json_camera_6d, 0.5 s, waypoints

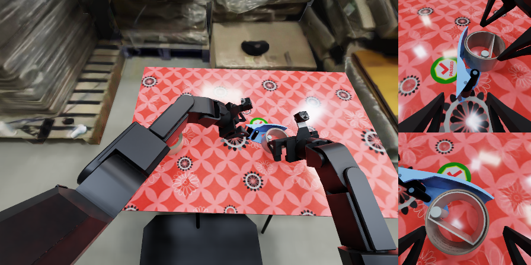R 281 32 588, -16 -15 98, 97 -20 13, 99. L 154 -18 605, 81 26 52, 4 87 -49, 55. Base. Camera 576, 2 -49 -87
{"right": {"position": [0.281, 0.032, 0.588], "rotation": [-0.171, -0.969, -0.177, 0.972, -0.196, 0.133], "gripper": 0.099}, "left": {"position": [0.154, -0.018, 0.605], "rotation": [0.580, -0.422, -0.697, 0.037, 0.868, -0.495], "gripper": 0.055}, "base": [0.000, 0.000, 0.000]}

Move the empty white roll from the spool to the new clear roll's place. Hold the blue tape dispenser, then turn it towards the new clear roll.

{"right": {"position": [0.282, 0.029, 0.605], "rotation": [-0.177, -0.968, -0.178, 0.971, -0.201, 0.127], "gripper": 0.099}, "left": {"position": [0.166, -0.015, 0.615], "rotation": [0.577, -0.421, -0.700, 0.036, 0.869, -0.493], "gripper": 0.056}, "base": [0.000, 0.000, 0.000]}
